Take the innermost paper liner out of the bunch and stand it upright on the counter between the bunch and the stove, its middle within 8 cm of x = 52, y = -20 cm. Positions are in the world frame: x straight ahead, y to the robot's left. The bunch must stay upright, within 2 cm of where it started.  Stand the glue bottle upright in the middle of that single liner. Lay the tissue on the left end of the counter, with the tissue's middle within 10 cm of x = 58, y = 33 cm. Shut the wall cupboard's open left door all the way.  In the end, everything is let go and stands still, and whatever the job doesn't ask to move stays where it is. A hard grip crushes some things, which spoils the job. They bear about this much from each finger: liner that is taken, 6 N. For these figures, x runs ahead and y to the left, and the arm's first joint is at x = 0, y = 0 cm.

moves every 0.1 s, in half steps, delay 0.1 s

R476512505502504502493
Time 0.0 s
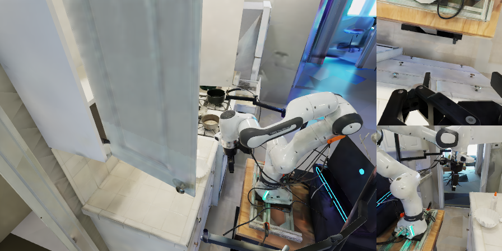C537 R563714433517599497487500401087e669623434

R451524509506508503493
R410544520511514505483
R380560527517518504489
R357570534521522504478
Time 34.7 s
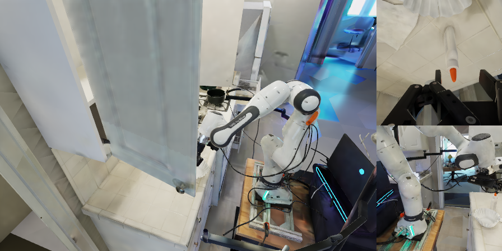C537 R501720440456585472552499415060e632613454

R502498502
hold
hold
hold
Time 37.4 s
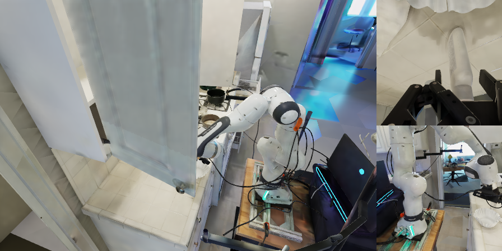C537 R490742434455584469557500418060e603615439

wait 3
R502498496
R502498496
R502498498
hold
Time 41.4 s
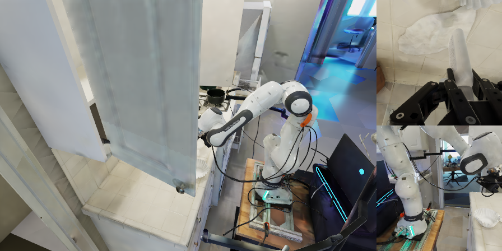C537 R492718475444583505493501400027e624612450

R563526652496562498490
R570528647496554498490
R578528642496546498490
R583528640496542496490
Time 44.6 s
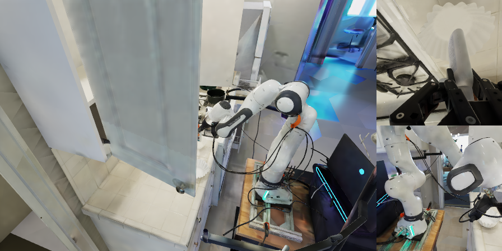C537 R520728526459585533438500422027e621612451

R506554499
R502538500504496504490
R500528498504496504490
R502526498504496504490
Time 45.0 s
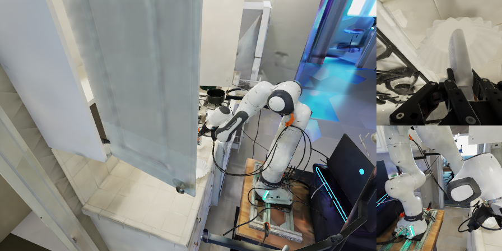C537 R520737526459585533437500422027e615614455

R502526498504496504490
R504518498504496504490
R504512498504496504490
R504504500504496504490
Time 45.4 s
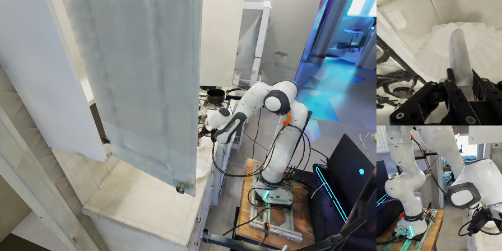C537 R520740526458585533438499422027e612614456

R504500500504496504490
R506498499504496504490
R506498497504496504490
R506500497
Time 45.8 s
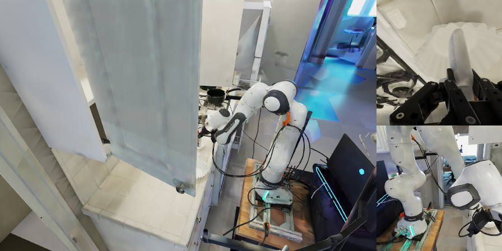C537 R520741526458584533438500422027e611615457

R504500498
hold
hold
hold
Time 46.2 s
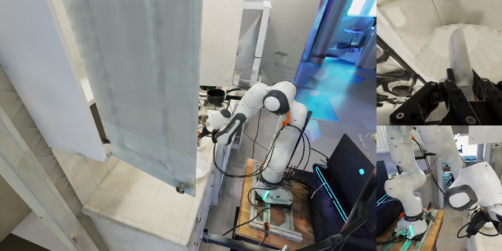C537 R521741526457584533439500421027e611615457

hold
R500500500500500500530
R500500500500500500530
R500500500500500500530
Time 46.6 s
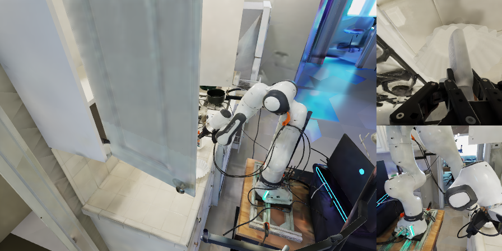C537 R521741526456583534439500421030e611615457

R502500500500500498522
R502502500500500498513
hold
hold
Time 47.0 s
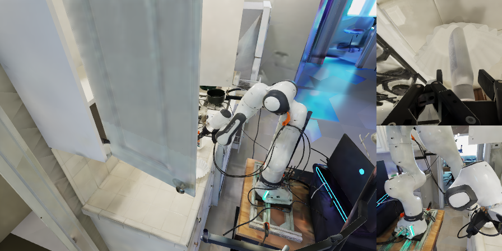C537 R521740526456583534439500421057e611615457

hold
hold
hold
hold
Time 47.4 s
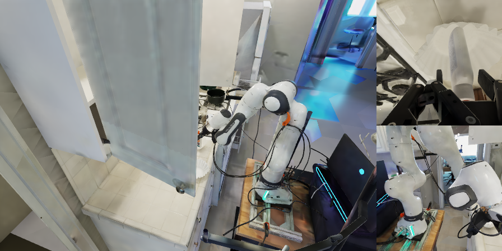C537 R520740526456583534439500421057e611615457

hold
hold
R515472486
R530444477
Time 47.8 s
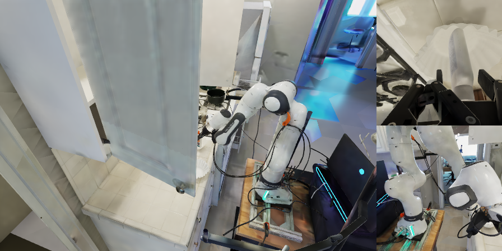C537 R521741526457584533439500421057e612614456

R548408463
R563378453
R546380425505492493500
R525394399509484487500
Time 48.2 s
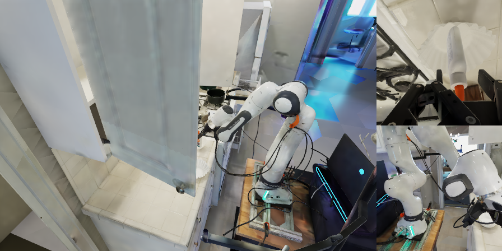C537 R524731522458584533439501421057e622612448

R480432369513474474500
R444464355518466466500
R418490354522464459500
R400500360522462457500
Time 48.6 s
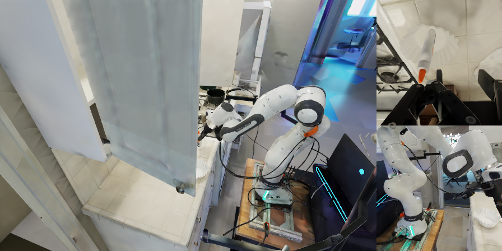C537 R521721502464588532454512412057e634612434

R389516369523462455500
R382532376521460455500
R381564382519460456485
R381592386517462456484
